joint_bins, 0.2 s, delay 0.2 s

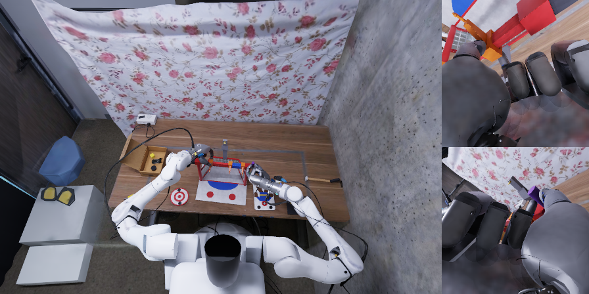R joints -87 -67 11 -128 -141 -3 -29, 489 -163 272, 99 17 2, 17 -99 1, 10, tips -35 -152 231, -37 -171 232, -13 -139 139, 5 -144 129, 24 -149 124. L joints 26 53 34 -131 27 31 -50, 517 76 252, -10 -25 -96, 99 -2 -10, 21, tips -54 152 223, -54 184 224, -25 148 130, -6 152 122, 13 163 111. Camera -184 -19 1426, 56 3 -82, 3 -100 -1

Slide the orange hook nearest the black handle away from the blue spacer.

128 128 128 128 128 128 128 0 128 128 128 128 128 128 128 128 128 128 128 128 128 128 128 134 135 119 131 120 119 132 0 128 128 128 128 128 128 128 128 128 128 128 128 128 128 128
